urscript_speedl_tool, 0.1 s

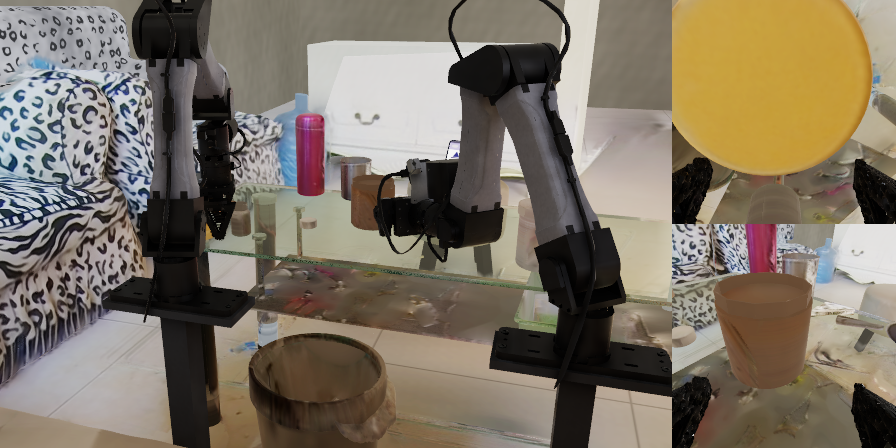R 119 361 1147, -35 18 92, 93 1 36, 93. L -226 398 1178, 0 100 2, -14 -2 99, 93. Camera 412, 0 32 95, 100 0 0

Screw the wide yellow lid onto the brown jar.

speedl(in_tool([0.007, -0.002, 0.005, -0.01, 0.05, -0.02]), a=5) # right
rq_move(0) # right
speedl(in_tool([0.004, 0.002, 0.002, 0.00, 0.00, 0.00]), a=5) # left
rq_move(0) # left
